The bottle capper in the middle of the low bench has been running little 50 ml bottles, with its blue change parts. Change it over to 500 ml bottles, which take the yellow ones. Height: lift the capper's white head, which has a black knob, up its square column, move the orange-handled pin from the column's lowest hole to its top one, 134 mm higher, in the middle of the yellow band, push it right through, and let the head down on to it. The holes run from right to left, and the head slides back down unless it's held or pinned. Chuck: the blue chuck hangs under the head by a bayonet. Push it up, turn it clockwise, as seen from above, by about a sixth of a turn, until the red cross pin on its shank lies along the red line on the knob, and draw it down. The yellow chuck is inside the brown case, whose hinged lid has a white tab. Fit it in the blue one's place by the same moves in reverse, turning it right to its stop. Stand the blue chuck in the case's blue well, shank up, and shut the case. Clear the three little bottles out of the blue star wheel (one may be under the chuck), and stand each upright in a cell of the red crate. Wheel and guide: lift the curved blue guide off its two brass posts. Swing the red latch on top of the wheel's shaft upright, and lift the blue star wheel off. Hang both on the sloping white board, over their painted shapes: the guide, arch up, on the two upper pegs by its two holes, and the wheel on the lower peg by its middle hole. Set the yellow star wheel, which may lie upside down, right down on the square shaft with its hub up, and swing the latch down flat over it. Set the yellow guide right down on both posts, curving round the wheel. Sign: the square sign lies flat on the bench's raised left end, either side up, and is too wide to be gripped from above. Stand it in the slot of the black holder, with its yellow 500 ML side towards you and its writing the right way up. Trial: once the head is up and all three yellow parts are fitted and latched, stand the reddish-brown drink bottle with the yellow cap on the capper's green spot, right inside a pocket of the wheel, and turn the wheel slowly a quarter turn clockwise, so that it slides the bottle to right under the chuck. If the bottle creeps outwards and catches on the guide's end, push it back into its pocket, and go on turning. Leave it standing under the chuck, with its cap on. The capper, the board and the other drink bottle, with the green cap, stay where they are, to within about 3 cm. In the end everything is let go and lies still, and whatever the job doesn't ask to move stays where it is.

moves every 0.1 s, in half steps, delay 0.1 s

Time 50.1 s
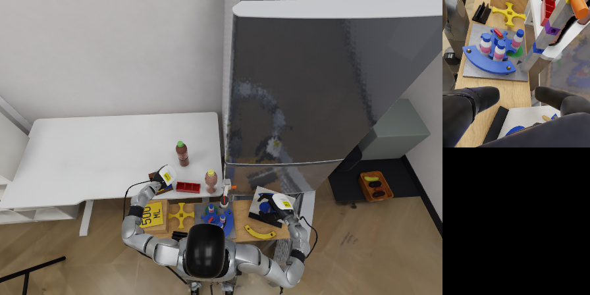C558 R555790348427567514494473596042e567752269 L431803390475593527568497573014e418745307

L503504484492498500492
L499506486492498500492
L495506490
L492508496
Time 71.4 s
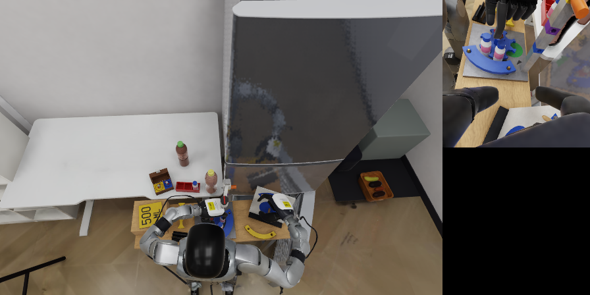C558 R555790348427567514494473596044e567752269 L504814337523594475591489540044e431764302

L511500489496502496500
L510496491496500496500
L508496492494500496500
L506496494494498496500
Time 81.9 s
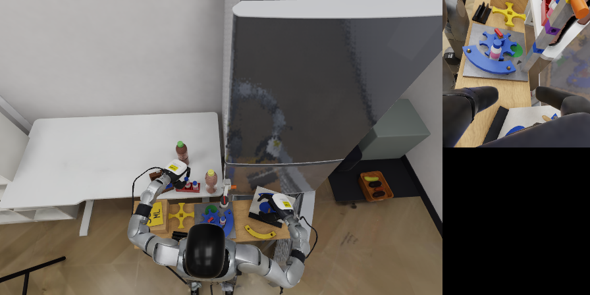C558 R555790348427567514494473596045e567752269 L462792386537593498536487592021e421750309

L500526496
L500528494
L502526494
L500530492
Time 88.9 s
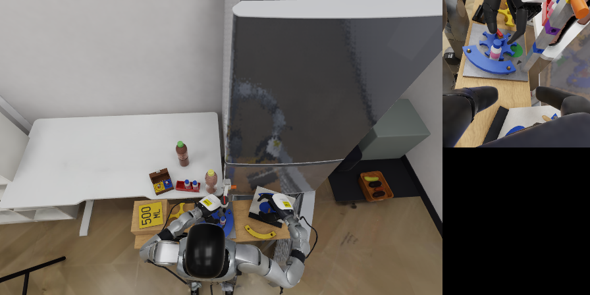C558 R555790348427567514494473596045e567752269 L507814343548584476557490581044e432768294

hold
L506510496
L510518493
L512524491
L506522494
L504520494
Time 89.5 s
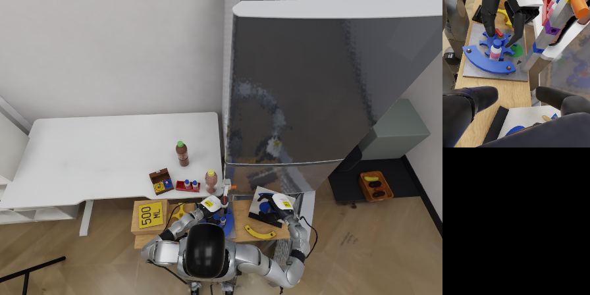C558 R555790348427567514494473596045e567752269 L509816342549584476557490581044e433769294

L504518494
L506518494
L506518494
L504518494
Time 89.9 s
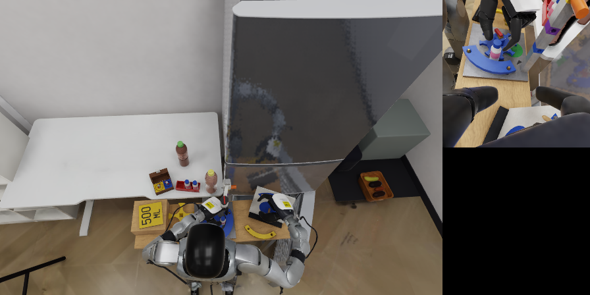C558 R555790348427567514494473596045e567752269 L510819341549584476557490581044e434769293

L502514496
L500508498
L500506498
L500504498
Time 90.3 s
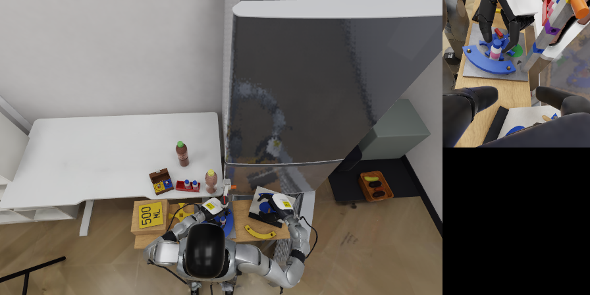C558 R555790348427567514494473596045e567752269 L511820341548584477557490581044e434770293

L500504498498500500460
L500502498498500500460
L500502498498500500475
L500502498500500500485
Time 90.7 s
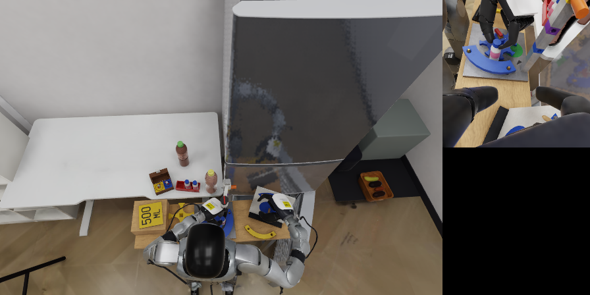C558 R555790348427567514494473596045e567752269 L511821341548584476557490581021e435770293

L500502498500500500485
L500502500500500500485
L500502498
hold
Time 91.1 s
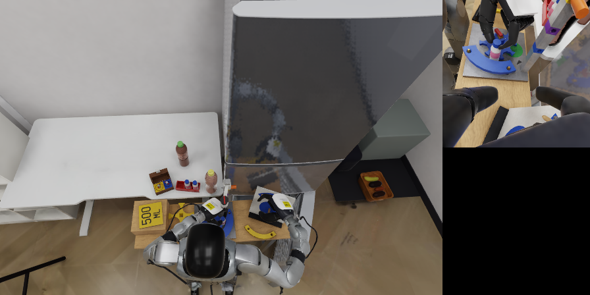C558 R555790348427567514494473596045e567752269 L511821341549584477557490581021e435770293

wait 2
L500488498
L500478498
L500466500
L502458504
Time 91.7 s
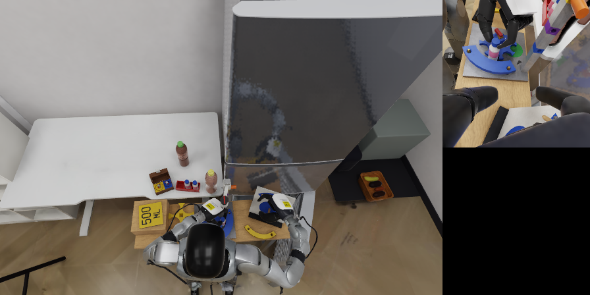C558 R555790348427567514494473596045e567752269 L511820340548584475558491581021e434770293

L495442510
L489428515504496498490
L464408534504494498490
L445396551502490498490
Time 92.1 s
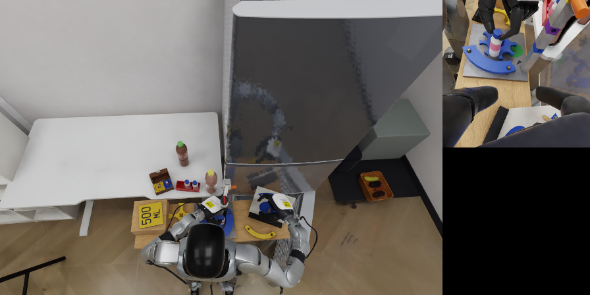C558 R555790348427567514494473596045e567752269 L509811341547585476557491581021e432768293

L427392562502488498490
L426390566502486496490
L422392570504486496490
L420394573504486496490
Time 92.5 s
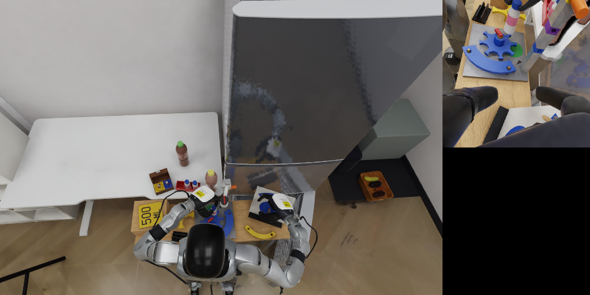C558 R555790348427567514494473596045e567752269 L497796350548585478552493585021e425762296

L416396575506484496490
L412400575504482496490
L406404579504478496490
L402406581506478496490
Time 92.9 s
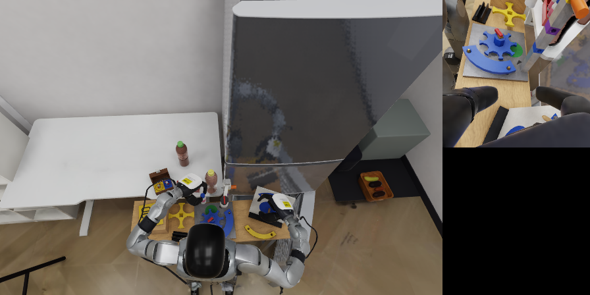C558 R555790348427567514494473596045e567752269 L483782360549585482545493589021e420755300

L410422577506478496490
L418436569506478498490
L425444564506478498490
L443454547506484498490
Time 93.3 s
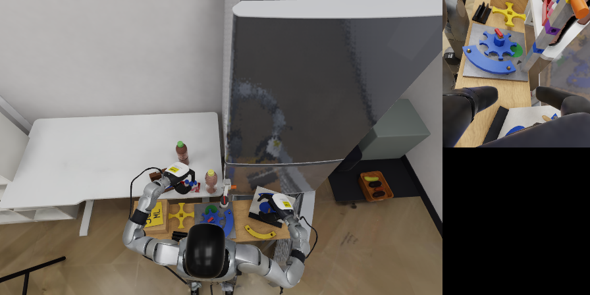C558 R555790348427567514494473596045e567752269 L470773371551585487536493593021e418749304

L443466549506482496490
L435476554506478496490
L423480564508472498490
L441476551510478499490
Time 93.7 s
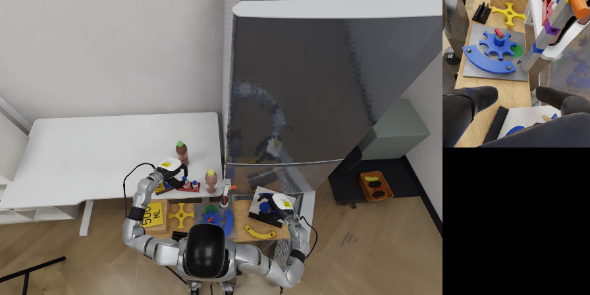C558 R555790348427567514494473596045e567752269 L461772378553584490527494596021e418747305

L454502543510480499490
L464526536510480499490
L464540536510478499490
L470524530508482502490
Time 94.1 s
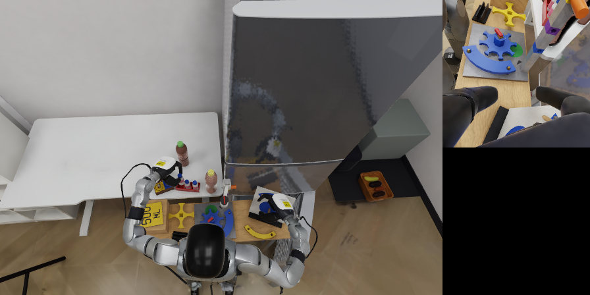C558 R555790348427567514494473596045e567752269 L455778383554584497517493598021e418748305

L477518523508488502490
L481514521508492500490
L485518517508494500490
L487510517508494500490
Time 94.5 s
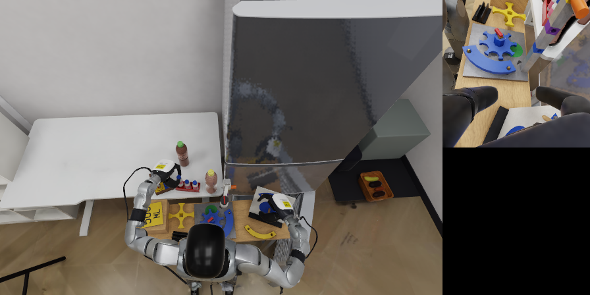C558 R555790348427567514494473596045e567752269 L453786384553585499512493599021e419751304

L487504517508494500490
L487498517508494500490
L487496515506496500490
L487494515506496500490
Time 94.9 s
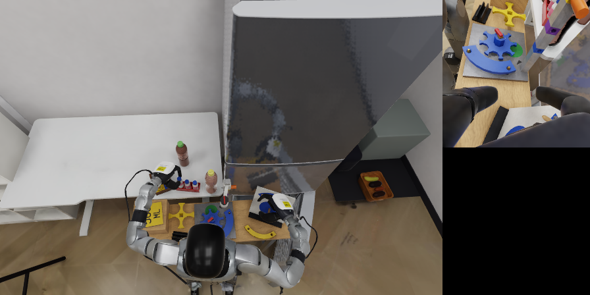C558 R555790348427567514494473596045e567752269 L453791384553585500511493599021e420753303

L487494515508496500490
L489492517508496500490
L489488517508496500490
L489482517508496500490
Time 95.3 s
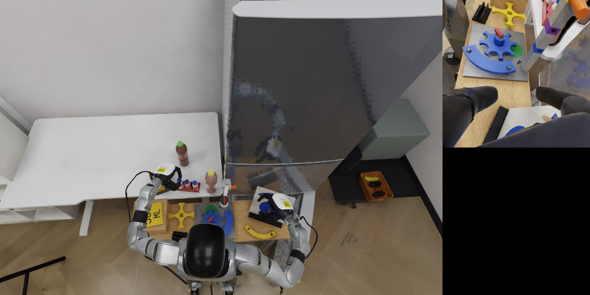C558 R555790348427567514494473596045e567752269 L453793385553585501510493599021e420754303

L489482515506496500490
L489482513506496500490
L489482513506496500490
L489480513506496500490
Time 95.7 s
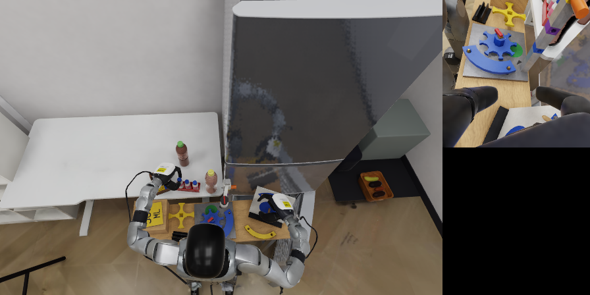C558 R555790348427567514494473596045e567752269 L453793385553585501510492599021e421754303

L491482511
L493484510
L494488508
L498492504
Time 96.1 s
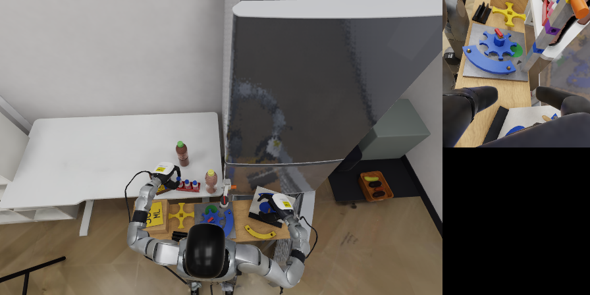C558 R555790348427567514494473596045e567752269 L452792386553585503509491599021e420754303

L498494502
L500496502
hold
hold
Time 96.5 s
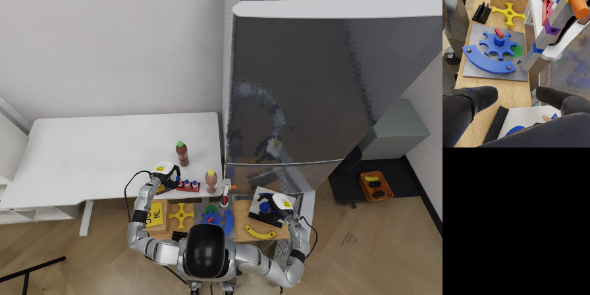C558 R555790348427567514494473596045e567752269 L451791386553585504508490599021e420753303

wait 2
L500504502498500498490
L502510504496500498490
L502514504
L506520500
L506520496
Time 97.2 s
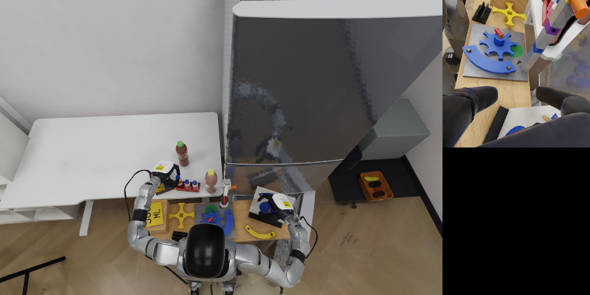C558 R555790348427567514494473596045e567752269 L451792388553584504508490599021e421753305

L504520496
L504520498
L504524496
L504526496
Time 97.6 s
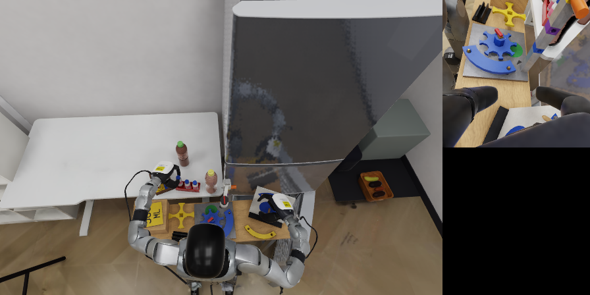C558 R555790348427567514494473596045e567752269 L451793388554584504508490599021e421754305

L504522496
L504524496
L504522496
L504522494
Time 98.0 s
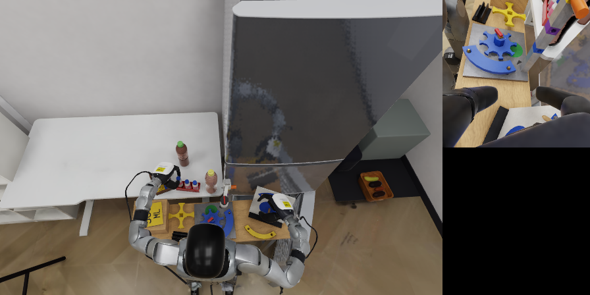C558 R555790348427567514494473596045e567752269 L451796388554584504508491599021e422754305

L506522496
L506524496
L506524494
L506516496
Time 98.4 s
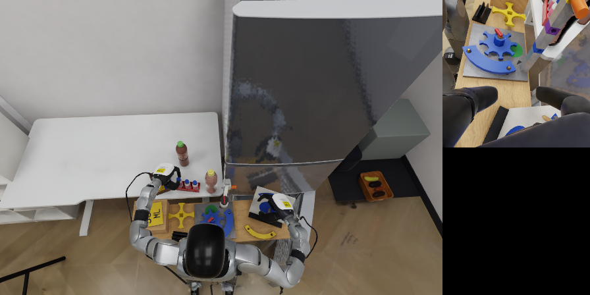C558 R555790348427567514494473596046e567752269 L451799388554584504508491599021e422755305

L506510496
L506512494
L506510494
L506508496
